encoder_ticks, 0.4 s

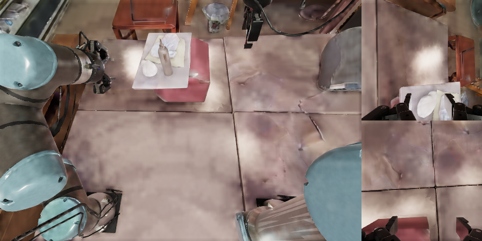R joints 97 -77 67 -80 -96 -79, 560 -193 385, 0 -10 -100, -100 7 -1, 88. L joints 38 -121 123 -119 -58 47, 442 256 361, 67 3 -75, 75 -2 67, 54. Camera 74 2 754, 43 4 -90, 3 -100 -2
3147,1170,2813,1143,960,1145,88,2484,668,3448,690,1393,2587,54

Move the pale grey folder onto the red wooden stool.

3114,1144,2799,1180,959,1112,88,2327,561,3454,875,1529,2418,54
